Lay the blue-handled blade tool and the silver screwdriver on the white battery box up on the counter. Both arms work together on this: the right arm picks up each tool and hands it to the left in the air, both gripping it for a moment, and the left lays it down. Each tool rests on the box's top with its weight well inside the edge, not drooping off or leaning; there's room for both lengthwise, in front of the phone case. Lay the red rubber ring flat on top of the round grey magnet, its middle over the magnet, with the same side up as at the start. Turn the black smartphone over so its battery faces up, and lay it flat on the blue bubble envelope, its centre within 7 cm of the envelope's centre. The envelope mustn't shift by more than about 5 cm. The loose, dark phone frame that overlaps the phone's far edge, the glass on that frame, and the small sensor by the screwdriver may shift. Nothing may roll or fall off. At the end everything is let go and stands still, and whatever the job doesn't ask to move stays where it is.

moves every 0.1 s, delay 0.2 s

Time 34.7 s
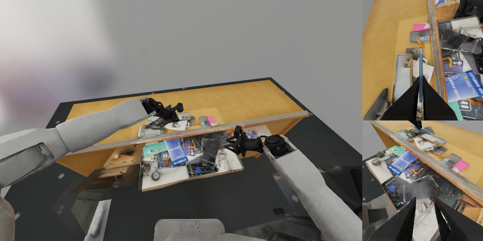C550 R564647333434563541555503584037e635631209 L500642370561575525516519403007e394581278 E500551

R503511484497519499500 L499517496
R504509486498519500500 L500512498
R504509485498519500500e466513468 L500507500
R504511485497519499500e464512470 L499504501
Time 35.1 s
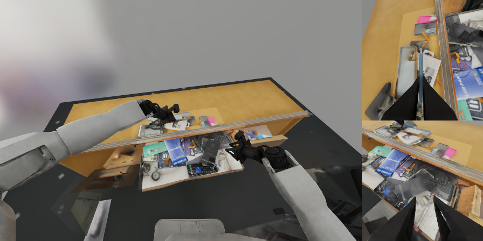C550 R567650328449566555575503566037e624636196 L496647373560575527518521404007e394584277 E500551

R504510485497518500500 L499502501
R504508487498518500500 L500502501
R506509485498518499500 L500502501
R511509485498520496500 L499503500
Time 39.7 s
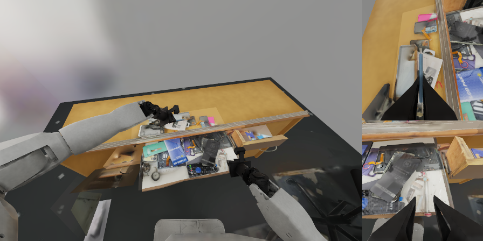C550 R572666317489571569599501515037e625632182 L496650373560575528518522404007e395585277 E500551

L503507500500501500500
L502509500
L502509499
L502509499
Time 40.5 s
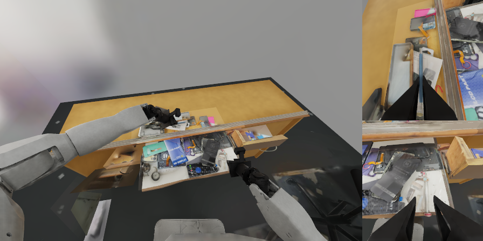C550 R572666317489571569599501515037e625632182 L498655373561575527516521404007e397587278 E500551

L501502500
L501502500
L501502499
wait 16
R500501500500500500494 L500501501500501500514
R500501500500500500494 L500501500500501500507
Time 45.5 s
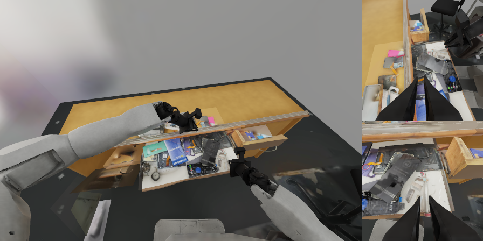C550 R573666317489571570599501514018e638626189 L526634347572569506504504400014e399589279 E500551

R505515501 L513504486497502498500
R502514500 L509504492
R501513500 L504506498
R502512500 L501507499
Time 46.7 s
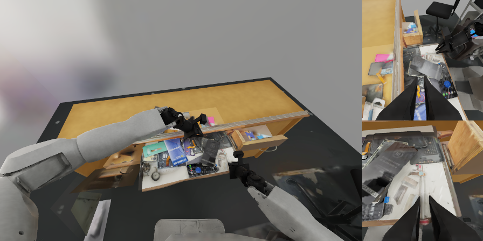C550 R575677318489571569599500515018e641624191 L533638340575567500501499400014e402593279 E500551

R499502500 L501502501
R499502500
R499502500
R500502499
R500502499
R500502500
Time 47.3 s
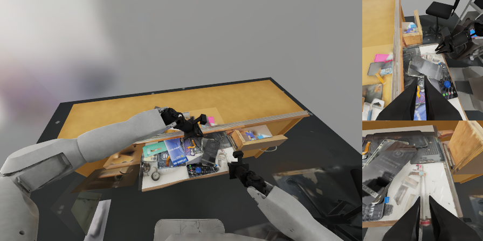C550 R575677318489571569599500515018e641624191 L533638340575567500501499400014e403593279 E500551

R500502500
R500502500
R501502500
hold
R500502500
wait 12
R500503500
R500504500
R500504500
R501504500
R501504499
R501504499
R501504499
R501504499
R500503499
R500503499
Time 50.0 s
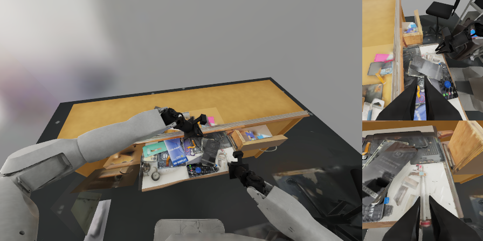C550 R575677318489571570599501515018e641624191 L533638340575567500501500400014e403593279 E500551

R500502500500499500494
R500501500500499500494
R501502499500500499491
R502502499500500499493
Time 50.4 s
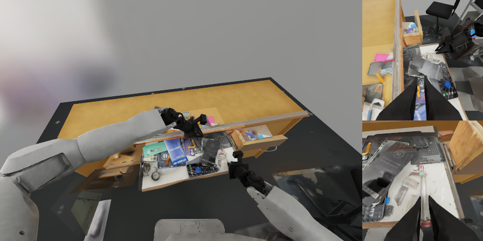C550 R574677318489571570599501515016e641624191 L533638340575567500501500400014e403593279 E500551

R503502500500501499494
R504501501500501499495
R503501500500500499495
R501502499500500499495
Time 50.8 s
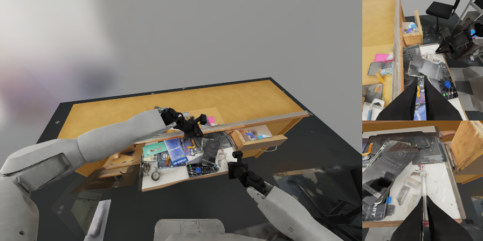C550 R574677318488570570599502516007e641624191 L533638340575567500501500400014e403593279 E500551

R501502500500500499504
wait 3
R501498497 L500501500500500500516
R501496495 L500501500500500500516
R500496485 L500502500500500500510
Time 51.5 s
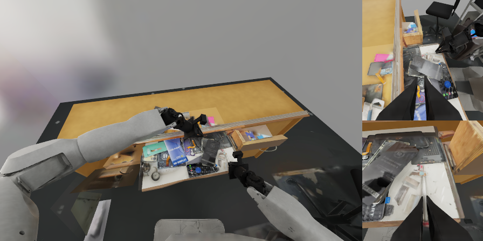C550 R574677318488571570599501516007e641624191 L533638340575567500501500400014e403593279 E500551

R499497478
R498490475
R498482476
R494469490501495502500
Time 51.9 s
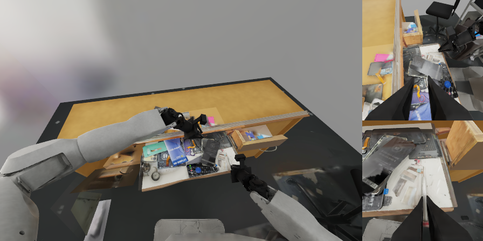C550 R577677314491571569599499515007e643622188 L533638340575567500501500400029e403593279 E500551

R489464500500490502500
R489470506501491502500
R488474514502488502500e516491521
R481482515501482502500
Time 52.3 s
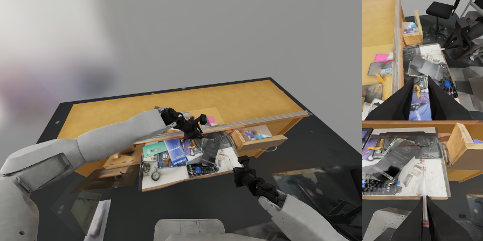C550 R576669307487573567598499520007e649616185 L533638340575567500501500400029e403593279 E500551

R481485517501479501500
R486484521502480500500
R485485521502481501500
R483485521502481501500
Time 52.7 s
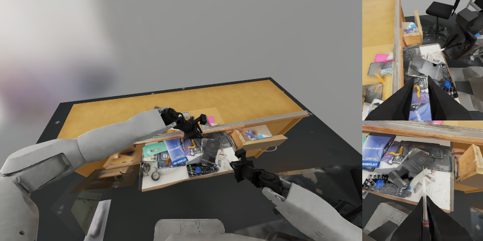C550 R570661313469572562590501544007e656610197 L533638340575567500501500400029e403593279 E500551

R483486520502480501500e513487540
R483485521502480501500e511487541
R483484522502479501500e508489541
R482482524502477501500e504492542
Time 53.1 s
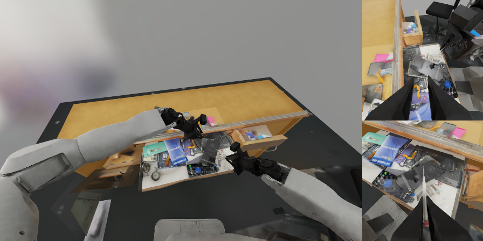C550 R564658318455572552576501565007e661606210 L533638340575567500501500400029e403593279 E500551

R480481525502475501500e500495544
R479480525502474501500e497497546
R478480526502473501500e494498548
R476479527502472502500e491500550
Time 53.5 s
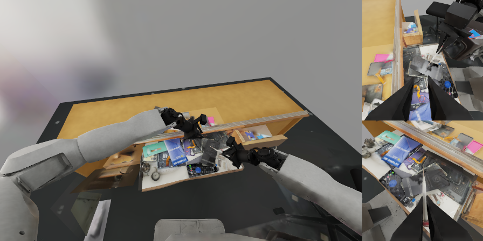C550 R559656324444572541560501580007e662603221 L533638340575567500501500400029e403593279 E500551

R475479527501471502500e487502553
R472478527501469502500e483504555
R472478527501468502500e479505558
R472478527502469501500e477505558
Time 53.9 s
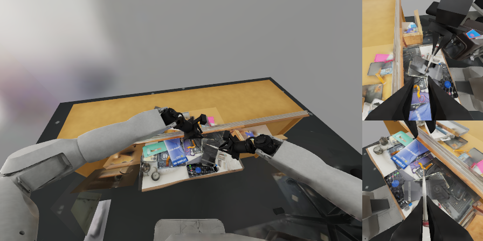C550 R555652329436572526539501592007e660602233 L533638340575567500501500400029e403593279 E500551

R477481522502476501500e480504547
R479481520502480501500e481503541
R481483516502485501500e484503532
R483485512502490502500
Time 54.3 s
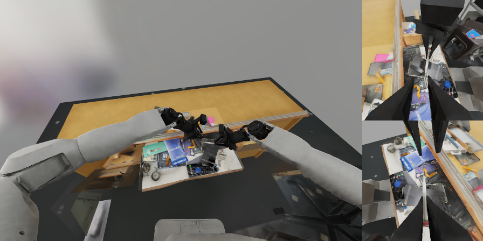C550 R549649335431572508514502599007e655603246 L533638340575567500501500400029e403593279 E500551

R487490506501493502500
R488495501499493502500
R490497500500495501500
R492499499500497501500
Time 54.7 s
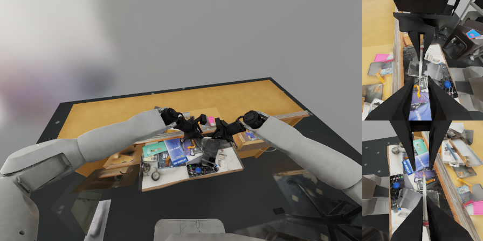C550 R546644340430571502503500600007e651603254 L533638340575567500501500400029e403593279 E500551

R494502497
R494505497
R493504496
R493502496
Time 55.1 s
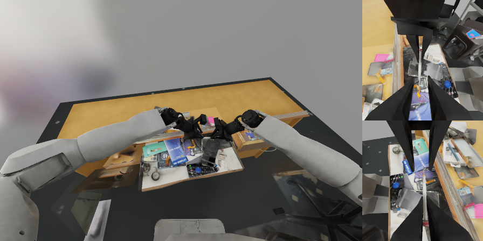C550 R545645341430572500501501600007e650604256 L533638340575567500501500400029e403593279 E500551

R494499496
R494498496
R495498496
R495499496
R496500497
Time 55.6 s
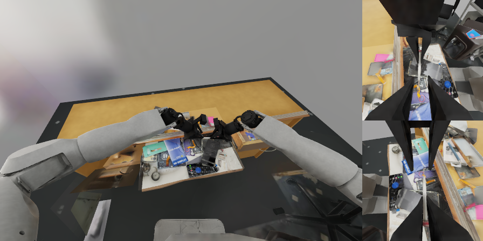C550 R545646341430571500501501600007e649604256 L533638340575567500501500400029e403593279 E500551

R497500497
R498501498
hold
hold
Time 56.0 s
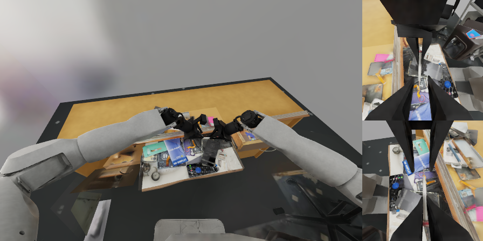C550 R544646341430571499500501600007e649604256 L533638340575567500501500400029e403594279 E500551

L503507500
L507513501
L509517501
L509516499
L507512499
L503507501
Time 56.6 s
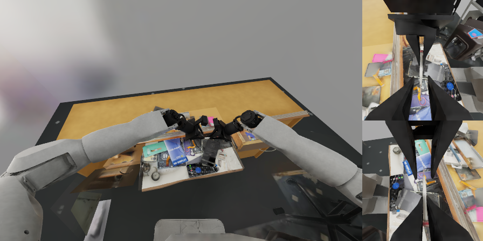C550 R544646341430571499499501600007e649604256 L535642341575567501501500400029e405595279 E500551

L503506501
L503508501
L504510500
L504510499
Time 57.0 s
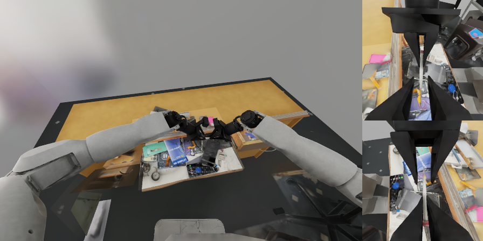C550 R544646341430571499499501600007e649604256 L536644341575566501501500400029e406596280 E500551

L504508499
L502505500
L501503500
L500503500
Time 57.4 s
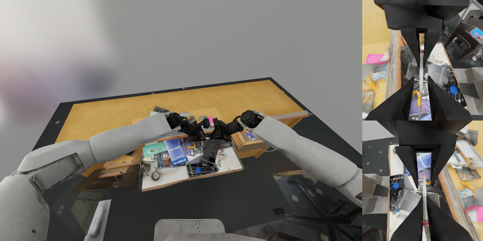C550 R544646341430571499499501600007e649604256 L538646341575566501501500400029e408597280 E500551

L500503500
L500502499
L500502499
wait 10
L500501500500500500494
L500502500500500500494
L500502501500500500488
L500501501500500500488
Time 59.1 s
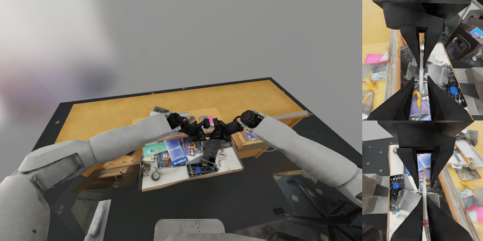C550 R544646341430571499499501600007e649604256 L538647341575567500501500400025e408598280 E500551

L500501500500500500489
L500501500500500500492
L500502500500500500494
L500501500500500500495
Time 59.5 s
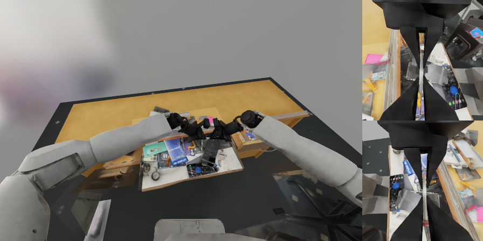C550 R544646341430571499499501600007e649604256 L538647341575566500501500400009e408598280 E500551

L500501500500500500495
L500501500500500500495
L500502501500500500504
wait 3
R500501500500500500531
R500501500500500500531
R500501501501500500522
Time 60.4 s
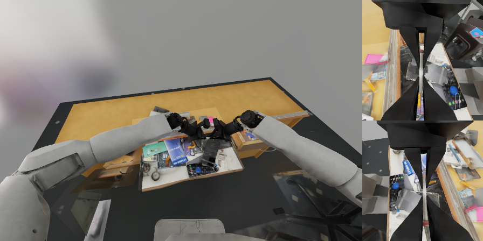C550 R544646341430571499499501600007e649604256 L538647341575567500501500400007e408598280 E500551

R500502501
hold
R501502501
hold
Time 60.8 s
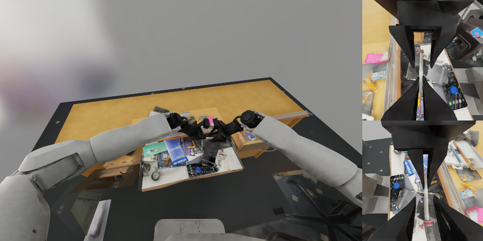C550 R544646341429571498499501600037e649604256 L538647341575567500501500400007e408598280 E500551

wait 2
R508495500 L492501503
R516488500 L484501507
R515491497501498496500 L473500514502500500500
R511496497502496491500 L465500521504499500500
R504498496503494490500 L464498524504498500500
R494501495503493491500 L466497523504498500500
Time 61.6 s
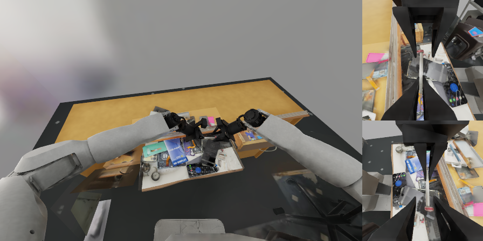C550 R547644340430572498498501600037e651602255 L535647342576565499499500400007e407597279 E500551

R490505497503493490500 L467496522504499499500
R487506497503493490500 L467496522504500499500e489499491
R481505499503492490500 L465496523503499499500e489500491
R479506501504492490500 L465497523503498499500
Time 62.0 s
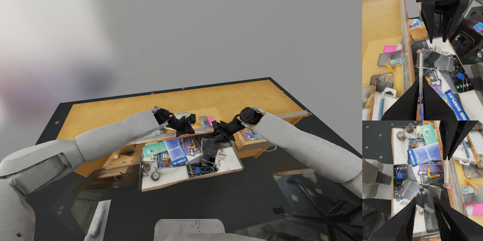C550 R548645338442581495489498599037e651599259 L523646350576565504500506400007e401593277 E500551

R477506503504493491500 L467503517502499499500
R475507503503493491500 L466501519503499499500
R474509504503493490500 L466499521504499499500
R474508506504493490500 L466497521504499500500
